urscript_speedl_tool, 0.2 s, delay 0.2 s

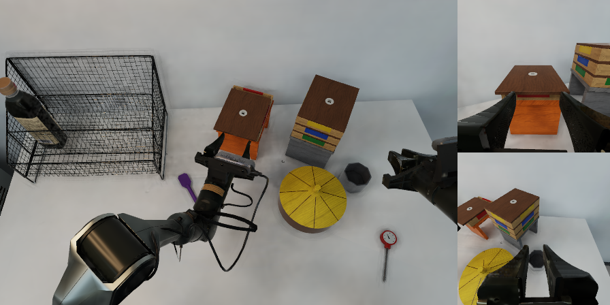R 337 544 307, -14 53 84, 99 0 17, 21. L 15 656 408, 34 5 94, 94 1 -34, 59. Camera 792, 0 87 50, 100 0 0

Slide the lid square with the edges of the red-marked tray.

speedl(in_tool([0.000, 0.000, 0.000, 0.00, 0.00, 0.00]), a=5) # right
rq_move(202) # right
speedl(in_tool([0.002, -0.002, -0.001, 0.00, 0.00, 0.00]), a=5) # left
rq_move(102) # left
